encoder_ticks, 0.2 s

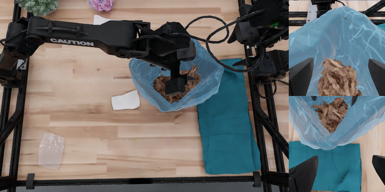R joints 7 57 74 -82 0 1, -17 -263 276, -4 43 -90, 100 9 0, 64. L joints -3 126 122 -35 -1 -1, -43 -153 229, -3 -76 -65, -100 4 1, 61. Camera -286 -10 875, 24 -1 -97, -2 -100 1
2131,2695,2891,1120,2053,2054,64,2014,3479,3432,1650,2033,2033,61

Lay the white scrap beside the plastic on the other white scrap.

2131,2695,2891,1120,2053,2054,64,2011,3480,3436,1646,2030,2028,63
